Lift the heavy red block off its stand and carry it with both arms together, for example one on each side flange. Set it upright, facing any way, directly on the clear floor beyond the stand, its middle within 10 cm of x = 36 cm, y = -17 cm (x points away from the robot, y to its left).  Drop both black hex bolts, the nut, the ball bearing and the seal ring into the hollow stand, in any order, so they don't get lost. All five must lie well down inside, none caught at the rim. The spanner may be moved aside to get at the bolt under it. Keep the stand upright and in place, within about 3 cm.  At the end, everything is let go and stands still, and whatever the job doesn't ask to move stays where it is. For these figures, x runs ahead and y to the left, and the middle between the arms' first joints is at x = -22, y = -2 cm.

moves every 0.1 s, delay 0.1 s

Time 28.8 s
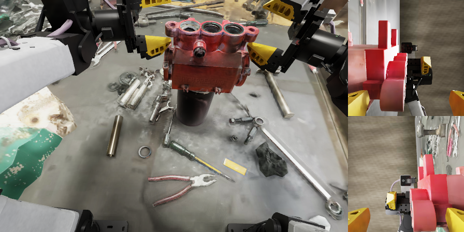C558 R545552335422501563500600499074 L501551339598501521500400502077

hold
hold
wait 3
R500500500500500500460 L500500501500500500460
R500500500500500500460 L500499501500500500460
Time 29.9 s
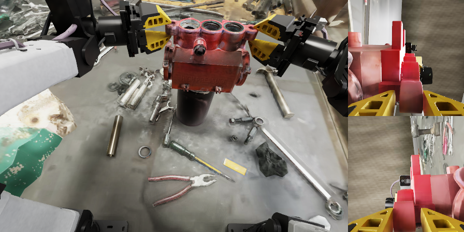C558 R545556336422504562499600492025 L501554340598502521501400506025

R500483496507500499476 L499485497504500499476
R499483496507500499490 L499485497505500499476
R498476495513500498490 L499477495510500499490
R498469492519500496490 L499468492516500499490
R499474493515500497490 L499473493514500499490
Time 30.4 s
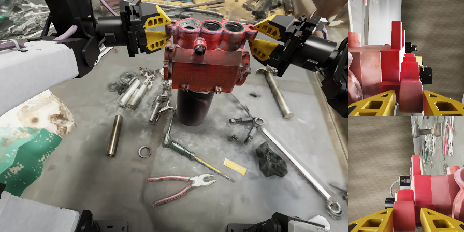C558 R545556336422503563500600495024 L501554340598502521500400505025

R499479494511500498490 L499478494511500499490
R499482494509499498490 L499481494509500499490
R499485495508499499490 L499484495507500499490
R498487495507499499490 L499486495506500500490
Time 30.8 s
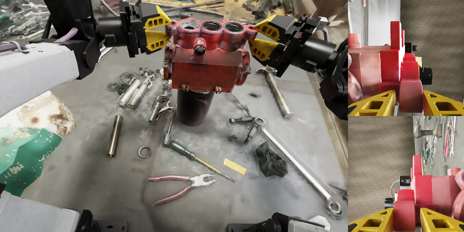C558 R545556336422502563500600497024 L501554340598501521500400503025

R498490496505500499490 L499489496505500500490
R499493496504500499490 L499492497504500500490
R499493496504500499490 L499492496503500500490
R499493496504500499490 L499492496503500500490
R499493496504500499490 L499492497504500500490
R499493496504500499490 L499492496504500500490
R499493496504500499490 L499492496503500500490
R499493496504500499490 L499492496503500500490
R500494496504500500490 L499492497504500500490
R500494496504500499490 L499492497503500500490
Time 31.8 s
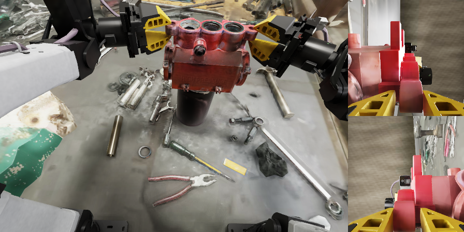C558 R546556336422502563500600498024 L501554340598501521500400503024

R499494497 L499492497
R499493498 L499492497
R499493498 L499492497
R499493498 L499492497
R499493498 L499492497
R499493498 L499492497
R500493498 L499492497
R500494498 L499492497
R500494498 L499492497
R499494498 L499492497
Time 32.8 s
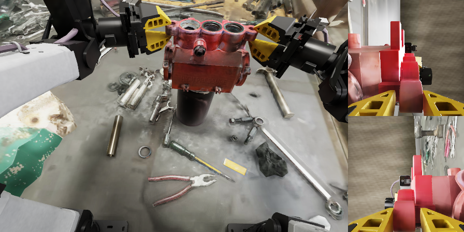C558 R546556336422501563500600498024 L501554339598501521500400502024

R498474495508499498490 L499475495509500499490
R498455493514499497490 L499457493514500498490
R498446492515499496490 L499449491516500498490
R498437491517499496490 L499440489518500498490
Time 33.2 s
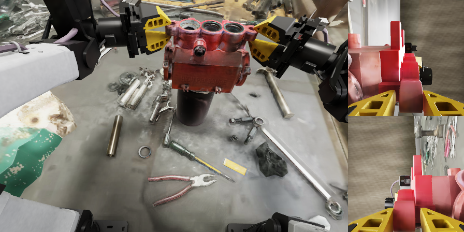C558 R545556336422502563500600498024 L501555339598501521500400503024

R498438491518499496490 L499440489518500498490
R497440490518500496490 L499441489519500498490
R497443490518499496490 L499444489518500498490
R497445490517499496490 L499446489518500498490
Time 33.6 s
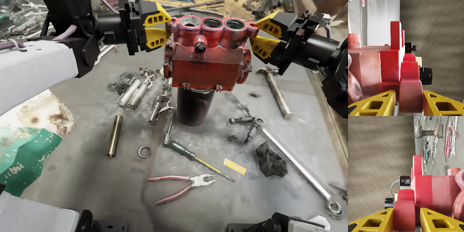C558 R546554336422502563501600498024 L501553340598501521500400503024

R497439489518500496490 L499440488518500498490
R497433488518500496490 L498434487519500498490
R498433488518500496490 L498435487519500498490
R497436488519499496490 L499437486520500498490
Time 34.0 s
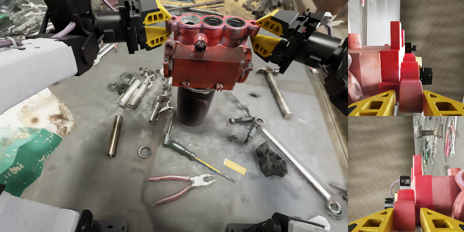C558 R546553336422502563501600497024 L501552340598501521500400504024

R497441487518499497490 L499442486519500499490
R497444487518499497490 L499445486518500499490
R499438492518500496490 L501439491519500498490
R501432497518500496490 L503432496520500498490
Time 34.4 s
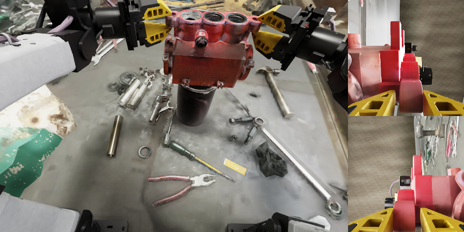C558 R546551337422502563500600497024 L501550340598501521500400503024

R506432511519499496490 L508431509520500498490
R511439524518499496490 L513436521520500497490
R516454534515499496490 L518450531516500497490
R518467537511500496490 L520463535512500498490
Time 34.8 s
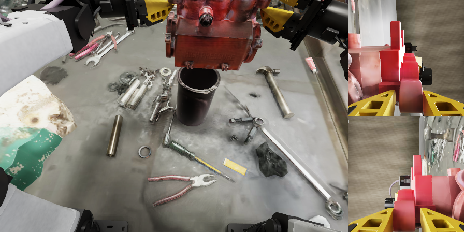C558 R548541342422498563501600504024 L503540345598498521499400496024

R518471538509500497490 L520465535511500498490
R517466536511500497490 L519460533513500498490
R516458533513499496490 L518453530515500497490
R516453531514499496490 L518448527516500497490
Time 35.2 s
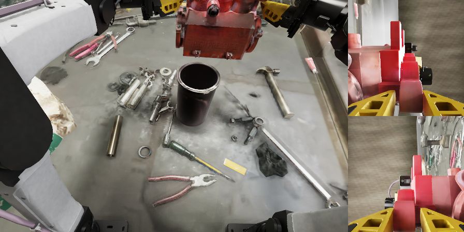C558 R554545357422501563500600500024 L509544361598500521500400501024

R516455529514500496490 L518450525516500497490
R515459528514500496490 L517453523516500497490
R514471525513500496490 L516466520515500497490
R512481523512499496490 L514476518514500497490
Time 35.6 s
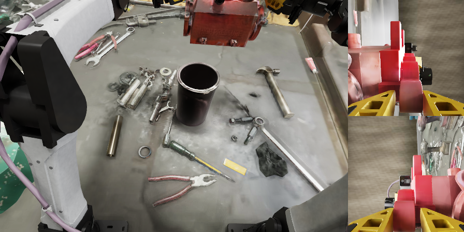C558 R559545370422500563500600500024 L514544374598500521500400501024

R508478512512499496490 L510473507514500497490
R506482507512499496490 L508477503514500497490
R505483505514500496490 L507478500516500496490
R505481503515500496490 L507476499517500496490
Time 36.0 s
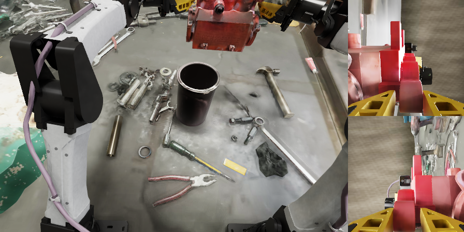C558 R562555378422502563500600497024 L517553381598501521501400503024

R506492503511500497490 L507487500513500497490
R506507506508500498490 L508500502510501498490
R507517508506500498490 L508511505508501498490
R507524509504500499490 L508518506506501499490
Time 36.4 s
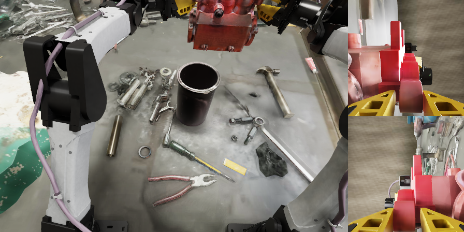C558 R563559380422499562502600504024 L518558384598499522499400497024

R507524508504500499490 L508518506506501499490
R507517506506500498490 L508512504507501498490
R506511504507500498490 L508507502509501498490
R506508502508500498490 L507505500509501498490
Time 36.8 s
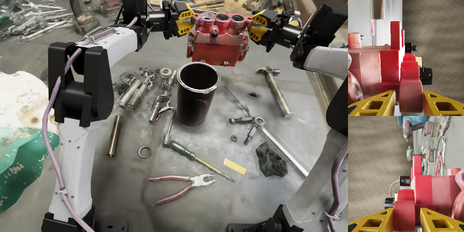C558 R564577384422501563500600498024 L519575387598501522500400502024

R505508502508500498490 L506504500510500498490
R505511501507500498490 L506507499509500498490
R505514501506500498490 L505512499508501498490
R505516500506500498490 L505513500507501498490
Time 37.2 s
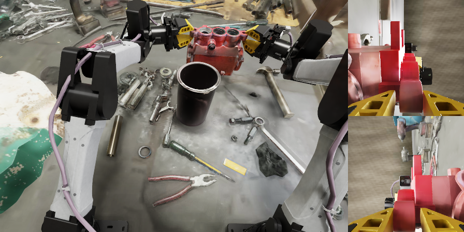C558 R565589385422501562500600498024 L520588388598501522501400502024

R505515500506500498490 L505513499507501498490
R504512500506500499490 L505511499507501498490
R504507500506500499490 L504507499507500498490
R503501500505500499490 L504502499506501498490
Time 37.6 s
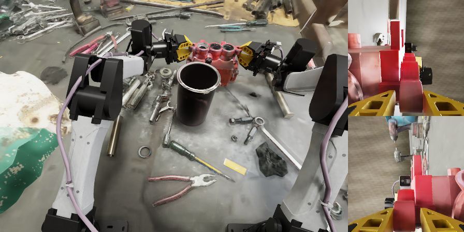C558 R565604385422502563500600496024 L520602388598502521501400505024

R504494500505500499490 L504495500506500498490
R504492500505500499490 L505494500506500499490
R504496500504500500490 L505498500505500499490
R504499500503500500490 L505501500504500499490
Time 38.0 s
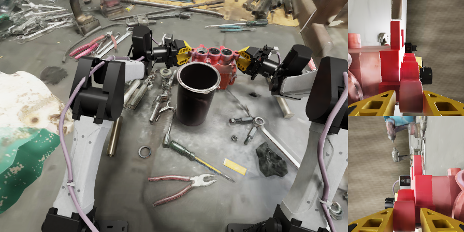C558 R565607384422502562500600497024 L520605388598502521501400504025

R504501500 L504504500
R503503500 L504506500502500499490
R503506500500500500490 L504509500
R503508500 L504512499500500500490
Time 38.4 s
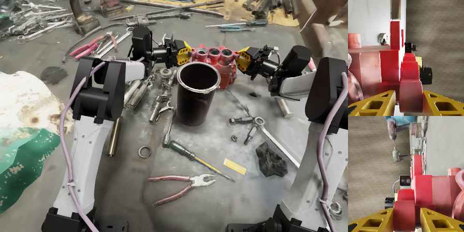C558 R565607384422501562500600498024 L520605388598501521500400502025

R503510500 L504515499
R503510500 L504514499
R503510500 L504514499
R503510500 L504514499
R503510500 L504514499
R503510500 L504514499
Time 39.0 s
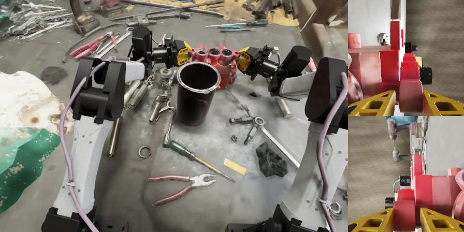C558 R565607384422501562500600499024 L520605388598501521500400502024

R503509500 L504514500
R503509500 L504513500
R503509500 L504513500
R503509500 L504513500
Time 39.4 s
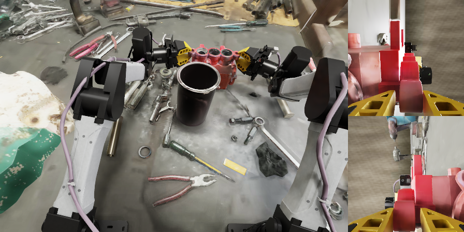C558 R565607384422501562500600500024 L520606388598500521500400501024

R503509500 L504513500
R503509500 L504513500
R503508500 L504512500
R502508500 L503512500
R502508500 L503513500
R502508500 L503512500
R502508500 L504513500
R501505500499500500514 L502508500499500500514
R500502500500500500511 L500502500500500500511
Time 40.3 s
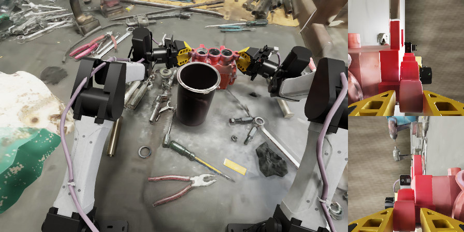C558 R565607384422500562501600500024 L520606388598500521500400501025

R500502500500500500509 L500503500500500500509
R498507499496500502500 L498506500
R498507499496500502500 L495506501
R498507499495500502500 L495506501
